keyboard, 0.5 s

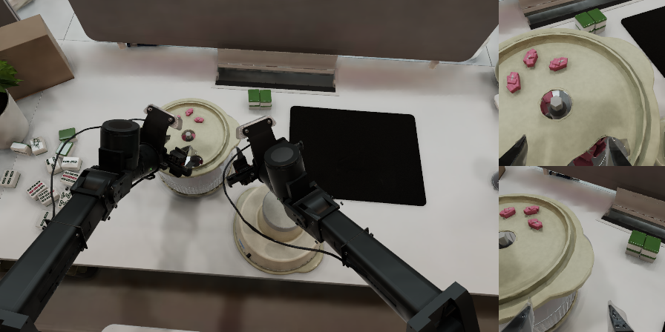R 10 696 393, -42 45 78, 88 -1 48, 48. L -151 701 399, 42 62 67, 86 -3 -51, 50. Camera 901, 1 90 45, 100 -1 0

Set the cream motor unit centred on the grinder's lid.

R> d39 r11 s51 i5 q10 j3 z22 L> d50 r8 s45 i5 e12 l4 z21
